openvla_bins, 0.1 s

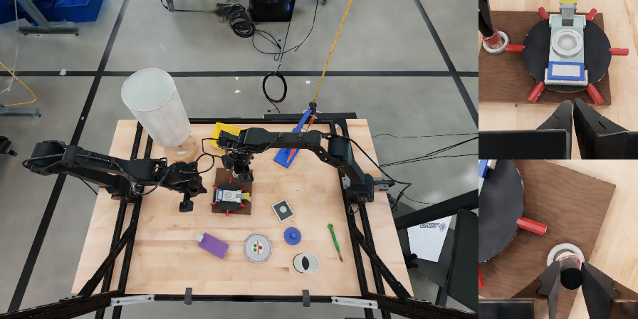R -11 39 935, -25 46 85, -26 -88 40, 14. L -133 120 860, 65 33 68, -2 91 -42, 0. Camera 932, -1 -41 -91

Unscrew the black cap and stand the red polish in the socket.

128 128 128 128 124 119 0 128 128 128 128 128 128 0
